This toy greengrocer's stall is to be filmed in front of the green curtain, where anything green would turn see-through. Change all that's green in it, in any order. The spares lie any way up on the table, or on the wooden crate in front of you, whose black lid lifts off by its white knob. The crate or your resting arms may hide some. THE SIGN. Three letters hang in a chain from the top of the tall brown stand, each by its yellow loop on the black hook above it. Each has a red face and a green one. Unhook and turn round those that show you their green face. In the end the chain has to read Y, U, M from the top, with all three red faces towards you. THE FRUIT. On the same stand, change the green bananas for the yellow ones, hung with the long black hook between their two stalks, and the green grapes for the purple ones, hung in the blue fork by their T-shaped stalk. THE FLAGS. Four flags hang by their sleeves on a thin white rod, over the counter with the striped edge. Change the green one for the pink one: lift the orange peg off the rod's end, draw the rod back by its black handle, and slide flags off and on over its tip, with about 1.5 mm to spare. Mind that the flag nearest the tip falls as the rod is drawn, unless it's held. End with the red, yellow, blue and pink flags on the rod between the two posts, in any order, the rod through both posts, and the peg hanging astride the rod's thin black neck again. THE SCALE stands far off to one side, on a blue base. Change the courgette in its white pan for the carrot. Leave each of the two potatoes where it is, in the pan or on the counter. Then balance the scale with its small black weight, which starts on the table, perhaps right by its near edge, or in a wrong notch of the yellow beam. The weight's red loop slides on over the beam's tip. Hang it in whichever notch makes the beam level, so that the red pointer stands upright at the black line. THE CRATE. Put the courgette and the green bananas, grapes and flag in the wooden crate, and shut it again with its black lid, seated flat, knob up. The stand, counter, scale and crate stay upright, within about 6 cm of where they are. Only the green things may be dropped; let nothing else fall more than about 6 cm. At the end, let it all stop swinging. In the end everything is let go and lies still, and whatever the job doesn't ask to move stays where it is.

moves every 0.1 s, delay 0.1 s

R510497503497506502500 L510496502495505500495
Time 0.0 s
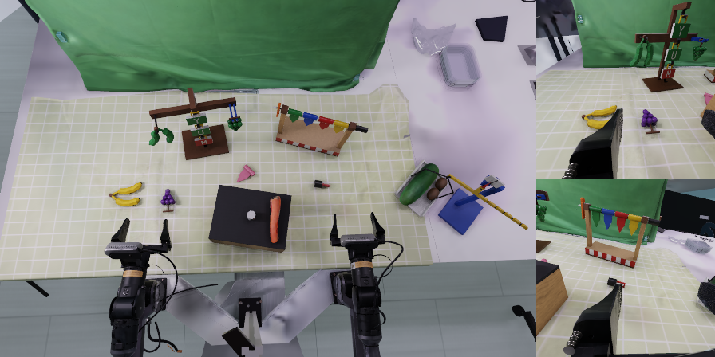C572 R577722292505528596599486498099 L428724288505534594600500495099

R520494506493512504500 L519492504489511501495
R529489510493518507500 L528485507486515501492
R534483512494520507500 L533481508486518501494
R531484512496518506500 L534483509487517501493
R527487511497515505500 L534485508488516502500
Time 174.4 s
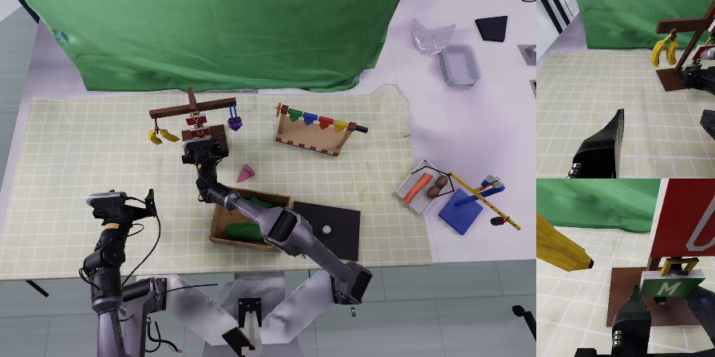C572 R464743360486553584599503514055 L420713306499564577600500501096

hold
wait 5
R501500497
R501499495
R501499493
R500499492
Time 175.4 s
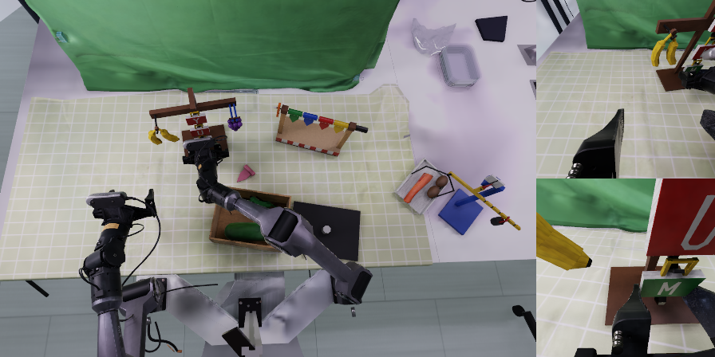C572 R464743359487553584599502514055 L420713306499564577600500501096

R500499492
R500499492
R500500492
R500501492
R500500494
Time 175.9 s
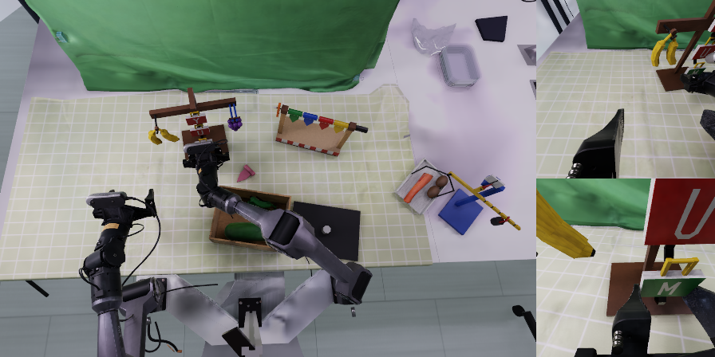C572 R465743356487553584599502514055 L420713306499564577600500501096

R500500497
hold
hold
hold
R500487494
R501475489501500501490
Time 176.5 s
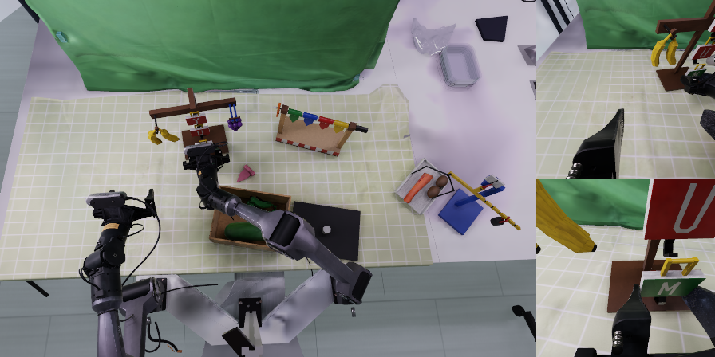C572 R465743355487553584599503514055 L420713306499564577600500501096

R504469485500499500490
R507469484
R519477485494498494490
R530484485489498490490
R525492489490498491490
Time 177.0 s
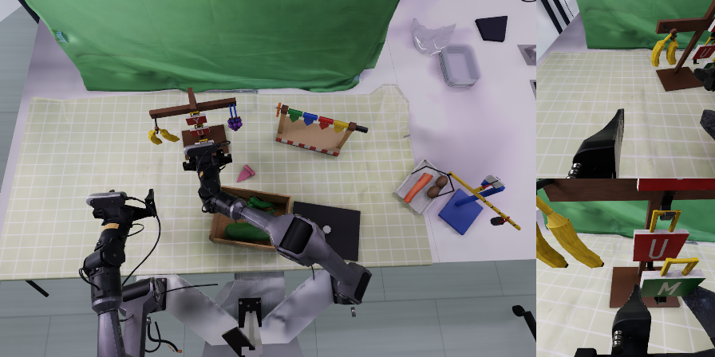C572 R468731349486554583599501516055 L420713306499564577600500501096

R528495488489497491490
R532497484487495490490
R527499486488495491490
R526497482488493492490 L513496499500506500500
R527496477486491493490 L525492499500512500500
